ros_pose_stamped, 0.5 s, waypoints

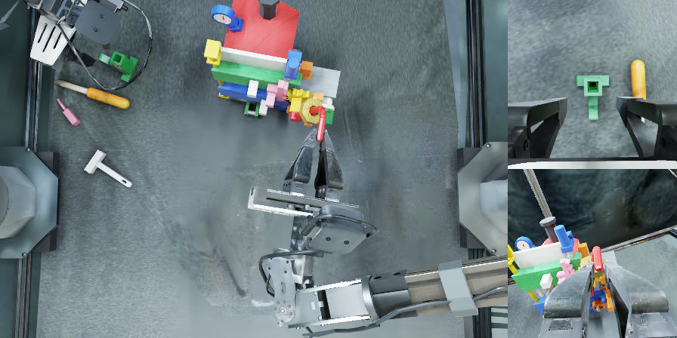R 80 -83 235, 98 -17 -7, -18 -96 -20, 8. L 267 266 96, -10 -23 -97, -92 40 0, 48. Camera 2 -2 719, 8 1 -100, -1 -100 -1
right_pose: {position: {x: 0.0802, y: -0.0826, z: 0.2351}, orientation: {x: -0.717, y: 0.138, z: -0.683, w: 0.011}}
right_gripper: {position: 0.0081}
left_pose: {position: {x: 0.2670, y: 0.2660, z: 0.0959}, orientation: {x: 0.544, y: -0.829, z: 0.069, w: 0.104}}
left_gripper: {position: 0.0481}

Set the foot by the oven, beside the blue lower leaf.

right_pose: {position: {x: 0.0811, y: -0.0954, z: 0.2318}, orientation: {x: -0.712, y: 0.158, z: -0.684, w: 0.027}}
right_gripper: {position: 0.0060}
left_pose: {position: {x: 0.2677, y: 0.2660, z: 0.0964}, orientation: {x: 0.539, y: -0.833, z: 0.071, w: 0.105}}
left_gripper: {position: 0.0476}
